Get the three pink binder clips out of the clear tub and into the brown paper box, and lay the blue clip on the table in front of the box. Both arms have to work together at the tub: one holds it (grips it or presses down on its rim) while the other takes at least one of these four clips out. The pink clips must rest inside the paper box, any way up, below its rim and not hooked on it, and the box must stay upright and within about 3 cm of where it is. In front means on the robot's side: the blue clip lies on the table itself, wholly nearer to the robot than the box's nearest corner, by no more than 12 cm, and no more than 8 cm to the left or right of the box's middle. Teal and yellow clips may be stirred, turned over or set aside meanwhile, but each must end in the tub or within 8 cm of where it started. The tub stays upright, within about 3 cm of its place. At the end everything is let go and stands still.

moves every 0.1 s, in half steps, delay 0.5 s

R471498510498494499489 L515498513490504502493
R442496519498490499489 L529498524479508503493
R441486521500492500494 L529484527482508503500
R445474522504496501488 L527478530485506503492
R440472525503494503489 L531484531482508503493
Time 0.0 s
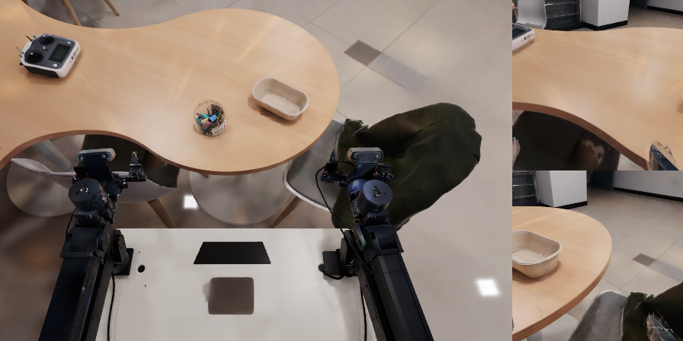C561 R566670360502515599600501498088 L414675360489520597599504511088

R441476524503492503494 L528486529482506503500
R440478525505492504488 L530486530480508502492
R436482527502492504489 L530492530476508503492
R440482525502492504494 L531496526476508503495
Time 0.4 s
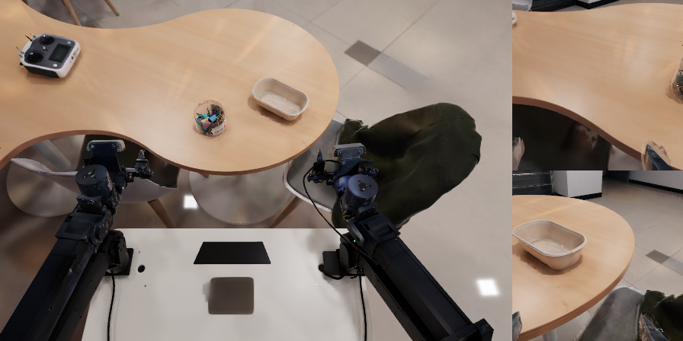C561 R554671363494520598600498507072 L420676364494535593600507503079

R438484524503492505490 L532498524476508503492
R434492526502492504490 L533498526476510503493
R438492524502492504495 L531498526479508503500
R438492524502494504493 L536500528476510503500
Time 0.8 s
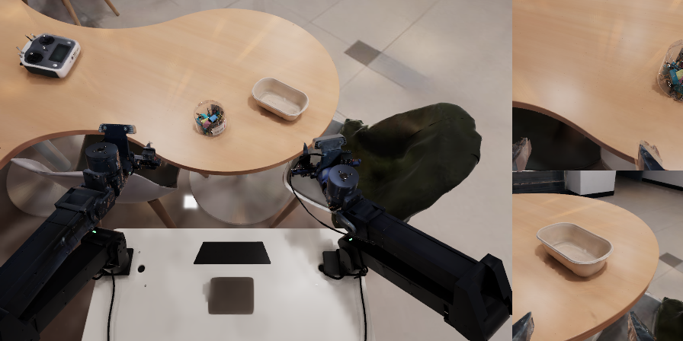C561 R542671367486523596599496515056 L426674370499549587599509496069

R435498524500492503494 L541502532473510504500
R437500522500492503500 L540502531476510503500
R437504522500492503493 L540506531476508503500
R433508524500492503493 L541508532473510504500
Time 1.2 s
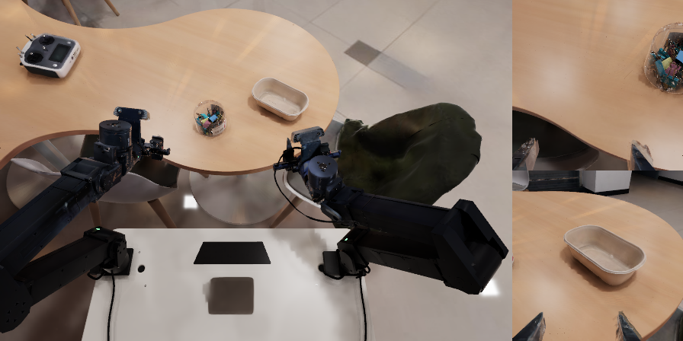C561 R529671372479524595597497522047 L433674374503561579599511488062

R437508522500492503500 L539508528475510502500
R437506522500492503493 L539508528475510502500
R431508523499490504493 L541508529473510504500
R435508521499492504500 L538508527476510503500
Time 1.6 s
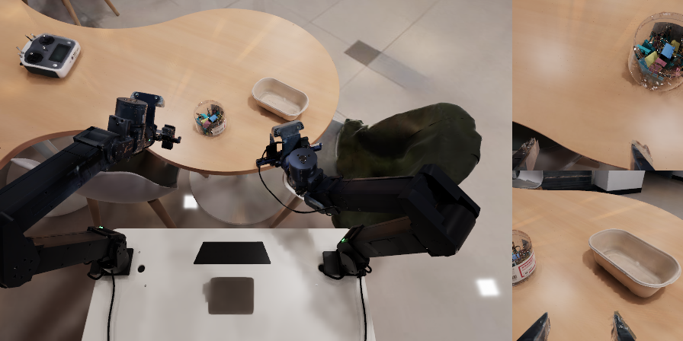C561 R515673376473526593596496529037 L441675382506575566597511479062

R434508520500490503493 L539510525475510505500
R435508521499490502494 L539508525473510504500
R439510519499490502500 L538508524476510503500
R461506512 L521506510483506504500
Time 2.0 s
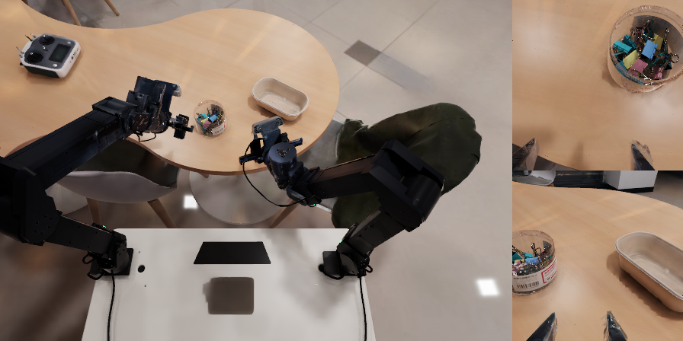C561 R505676380469527591594496533028 L448677388508583555596509472062

R469506508500496500493 L515504507486506504500
R468502510499496502493 L516502509487506502500
R468502510 L518502510487506502500
R474504507499496502500 L513502506487506502500
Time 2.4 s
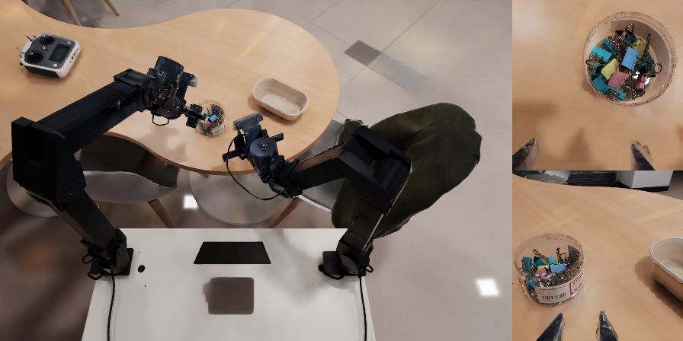C561 R492679384463528589592497539022 L457678394510591540594505465062

R479504506 L510502503490504502500
R482502506500496500500 L509502502492504501500
R483500504 L507500504493504502500
R483502504 L507500504493504502500
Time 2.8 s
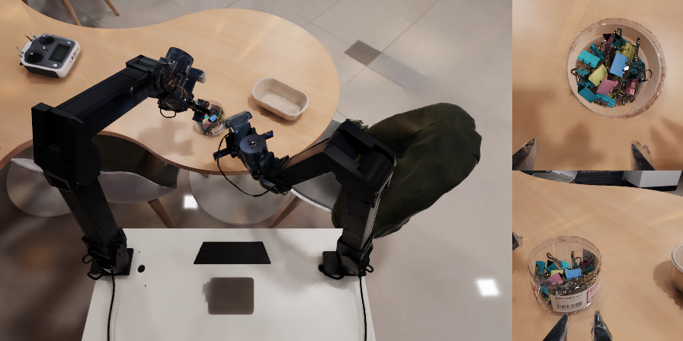C561 R486680386461529587591498542016 L460679397510594533593504462062

R483502504 L507500501493504502500
R489500504500498500500 L506500500493504502500
R495498503
L498498496
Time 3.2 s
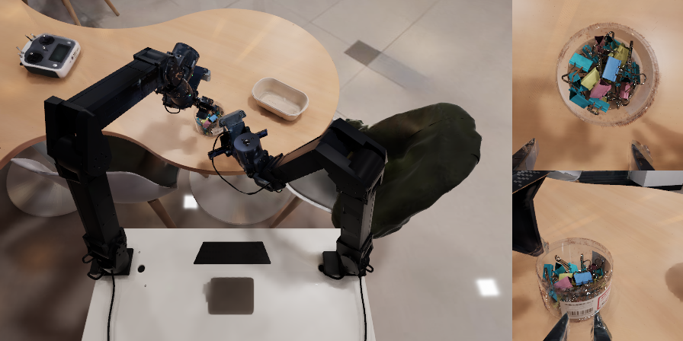C561 R483681387459529587590498543016 L462680398510595529592503461062

L498498496
L498498496
L500496497
L500498497
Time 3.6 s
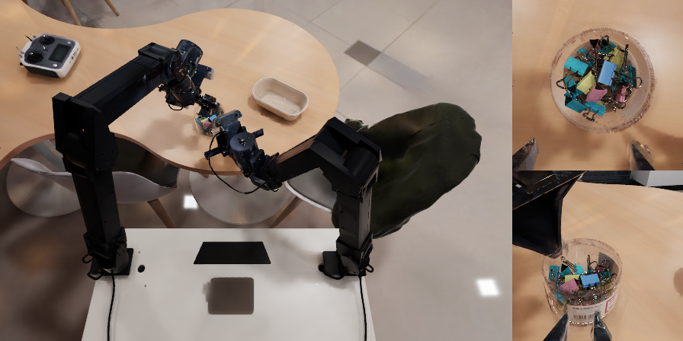C561 R481681387458529586590498544016 L463680399509596526591502459062

L498498496
L498498496
L498498496
L498498496
L498498496
L498498496
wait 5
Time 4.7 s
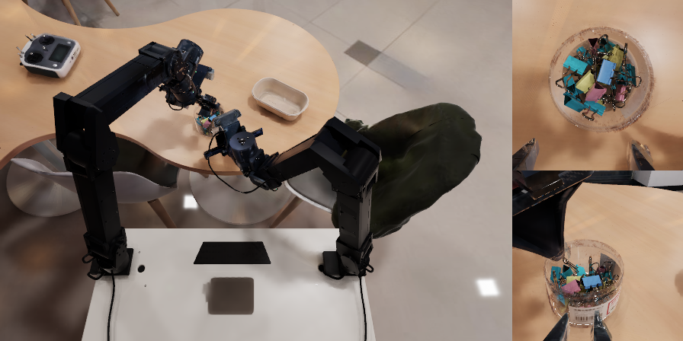C561 R481681387458529586590498544016 L463680399509596526591503459062

L509504505493504496489
L518508510487508494489
L525518511481510492484
L523524507477512493489
L522522508477512493484
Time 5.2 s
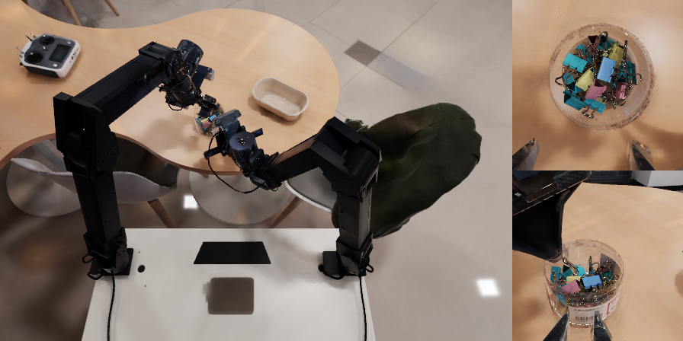C561 R481681387458529586590498544016 L463680398509596525591503459062

L522520505477512493489
R480502517509508505495 L523520504477512493484
R462502536519518508495 L521520502478512492489
R455502544525524511494 L521520502478512492485
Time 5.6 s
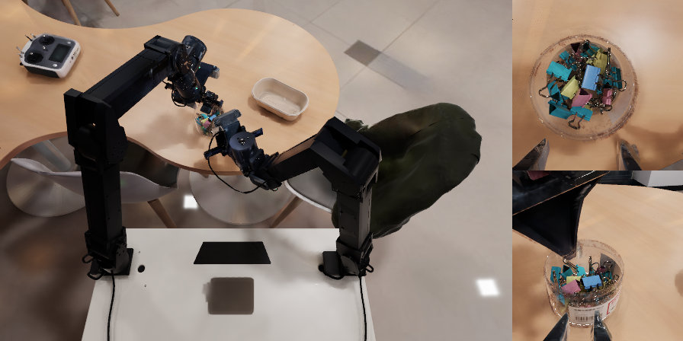C561 R481681387458529586590498544016 L467681400515598516588494453043

R459498539524522509500 L519518503478510495490
R473496529519516508500 L513516498483508496494
R483504520513512506500 L503512490488504498500
R487512515509510505500 L499504492493502499500
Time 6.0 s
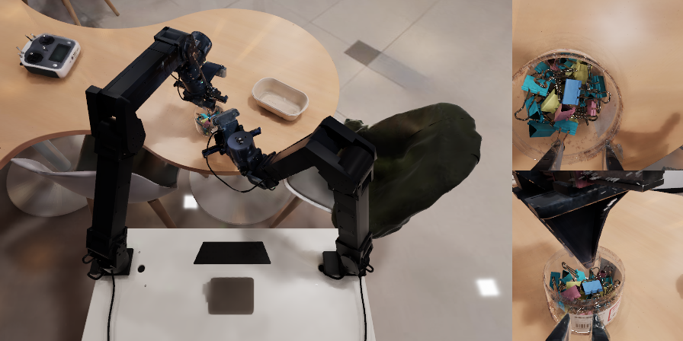C561 R477682391461524589591497540011 L472684403520598502584484448023

R494518508506508502500
R499518502 L500504497
R501510498 L500508497
R500510497 L500506497
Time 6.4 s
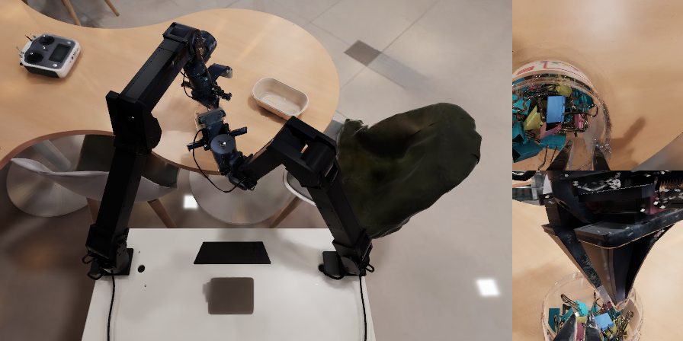C561 R470683397470511595595498530006 L475686403523597492581477446013

R500512497 L500506497
R501514498 L498506499
R501514498 L498506499
R501518498 L500506497
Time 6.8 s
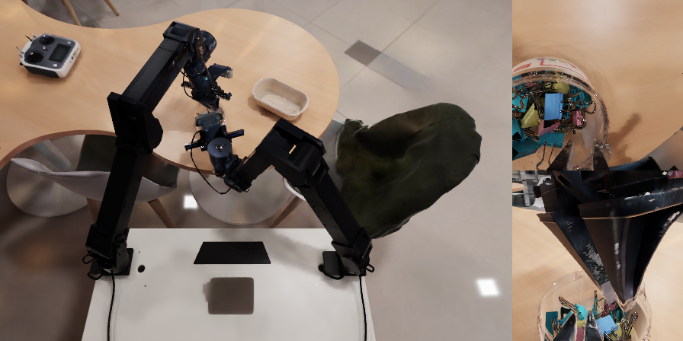C561 R470686398473509596596497528006 L475686403523597492581477446013

R501522498 L500506497
R501522498 L500506497
R503520497 L500504497
R503520497497500495500 L501504498
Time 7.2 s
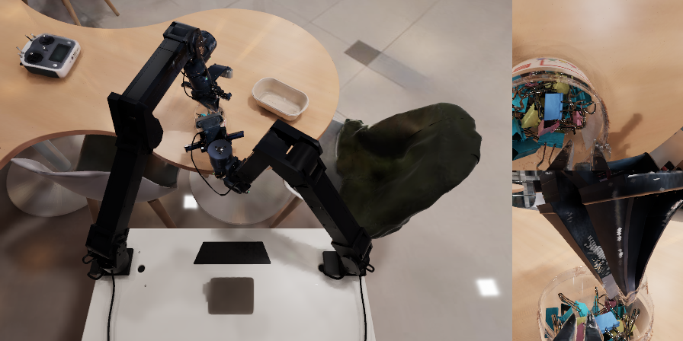C561 R469687398473508596596498528006 L475686403523597492581477446013

R503522497497500495500 L501504498
R503522497497500495500 L500506497
R503522497495500493500 L500506497
R503522497495500493500 L500506497
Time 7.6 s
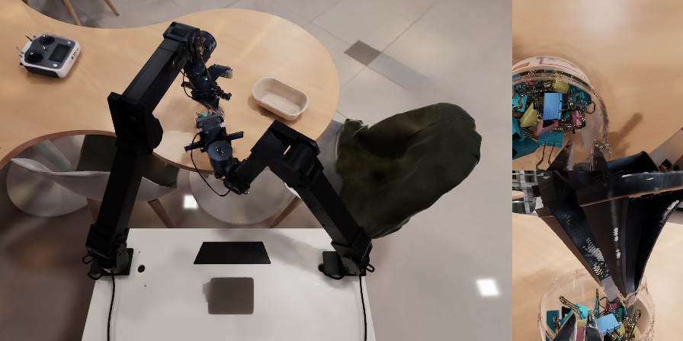C561 R469687398473506596596500527006 L475686403523597492581477446013

R503522497495500493500
R503522497495500493500 L501504498
R503522497495500493500
R503522497495500493500
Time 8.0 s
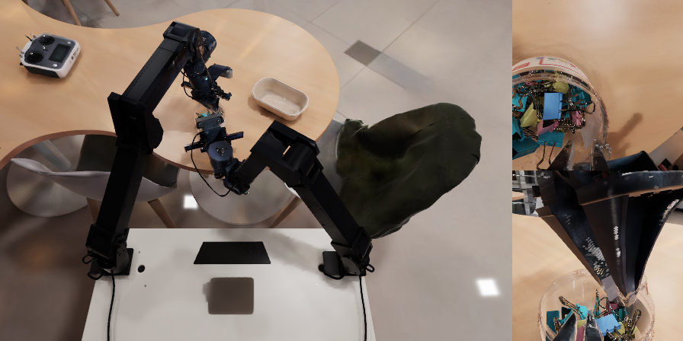C561 R469687398473505596596500527006 L475686403522597492581477446013

R503520497495500493500 L500506497
R503520497495500493500 L500506497
R503518497497500495500 L500504497
R503518497497500495500
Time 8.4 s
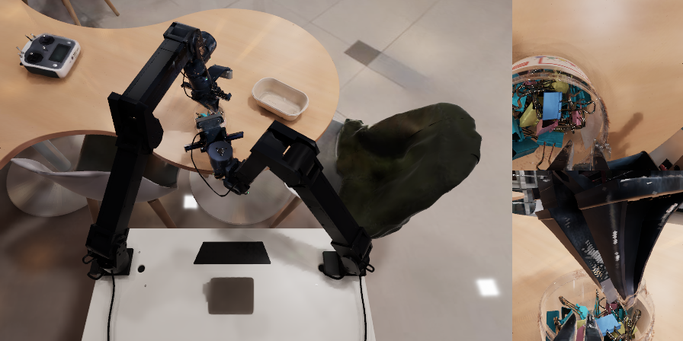C561 R469687398473505596596500527006 L475686403523597492581477446013

R503518497497500495500
R503518497495500496500 L498516499498502493500
R503518497495500496500 L498532499495506488500
R503518497495500496500 L500532503498504490500
